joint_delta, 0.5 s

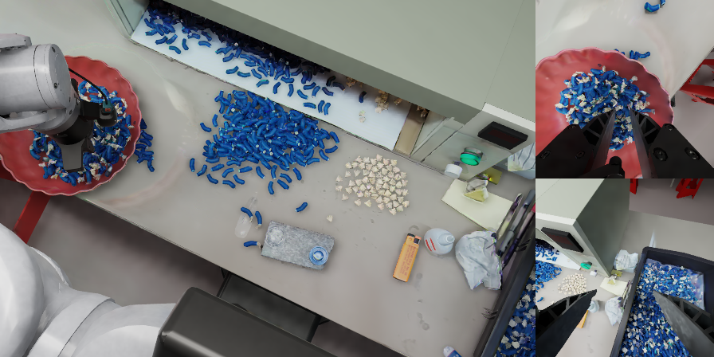R joints -44 13 18 -131 96 29 -18, 352 -303 243, 54 14 -83, 26 -97 0, 82. L joints 9 4 38 -113 -29 40 -27, 188 394 63, -1 1 -100, -83 -55 0, 20. Camera 99 21 914, 19 9 -98, 43 -90 0

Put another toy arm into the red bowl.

L490499479402535544481502
